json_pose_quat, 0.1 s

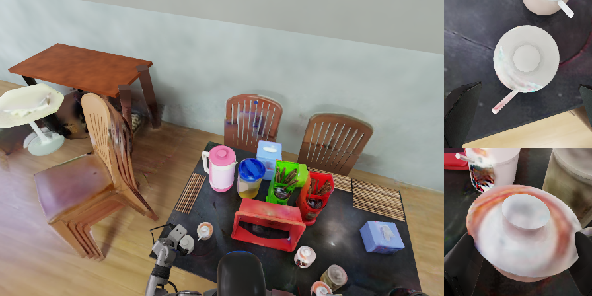R 72 -363 72, 88 -14 -46, -15 -99 0, 59. L 269 218 99, 36 -30 -88, -64 -76 0, 82. Camera -111 69 1151, 67 -4 -74, -4 -100 2
{"right": {"position": [0.072, -0.363, 0.072], "rotation": [0.040, 0.851, -0.066, 0.519], "gripper": 0.059}, "left": {"position": [0.269, 0.218, 0.099], "rotation": [0.083, 0.911, -0.333, 0.227], "gripper": 0.082}}

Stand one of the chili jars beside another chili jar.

{"right": {"position": [0.074, -0.366, 0.075], "rotation": [0.043, 0.845, -0.071, 0.528], "gripper": 0.052}, "left": {"rotation": [0.082, 0.911, -0.333, 0.227]}}
